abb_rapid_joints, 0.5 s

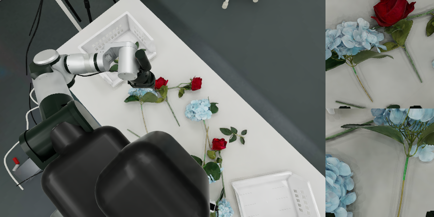R joints 12 -37 43 -132 27 95 23, 99 -281 119, 24 -45 -86, -88 -47 0, 82. L joints -20 64 -11 -125 64 87 5, 276 265 238, 7 -16 -98, 67 -72 17, 50. Camera 153 20 1056, 13 13 -98, 72 -69 0
T_ROB_R: MoveAbsJ [12.5,-37.4,43.3,-132.0,26.6,94.8,23.4], vmax, fine, tool0;
T_ROB_R: g_MoveTo 82.3;
T_ROB_L: MoveAbsJ [-20.0,64.2,-10.7,-125.1,64.5,86.6,4.8], vmax, fine, tool0;
T_ROB_L: g_MoveTo 50.0;

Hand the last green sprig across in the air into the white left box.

T_ROB_R: MoveAbsJ [10.3,-34.6,40.0,-131.5,26.2,94.8,16.8], vmax, fine, tool0;
T_ROB_R: g_MoveTo 82.8;
T_ROB_L: MoveAbsJ [-23.6,63.2,-10.6,-121.4,68.5,86.1,10.1], vmax, fine, tool0;
T_ROB_L: g_MoveTo 49.7;
